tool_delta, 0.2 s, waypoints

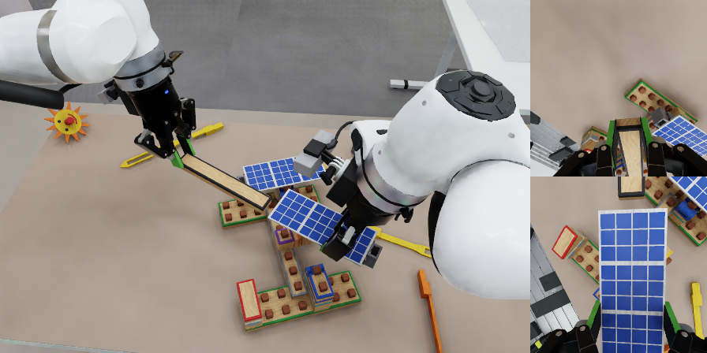R 119 563 341, -23 96 14, 53 0 85, 72. L -156 556 509, 22 97 -14, 52 0 85, 31. Camera 738, 0 77 64, 100 0 0

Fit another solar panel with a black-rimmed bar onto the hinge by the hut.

R500500500500500500460 L496501502500495501469
